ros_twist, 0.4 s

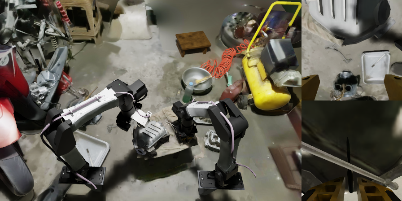R 223 -186 16, -17 -10 -98, 17 -98 7, 12. L 222 103 209, 5 -9 -99, -91 42 -9, 78. Camera -194 12 985, 56 0 -83, 3 -100 2

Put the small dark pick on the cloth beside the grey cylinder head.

right_twist: {linear: {x: -0.007, y: 0.010, z: 0.020}, angular: {x: 0.07, y: 0.02, z: 0.00}}
right_gripper: {position: 0.000}
left_twist: {linear: {x: 0.000, y: 0.000, z: 0.000}, angular: {x: 0.00, y: 0.00, z: 0.00}}
left_gripper: {position: 0.078}
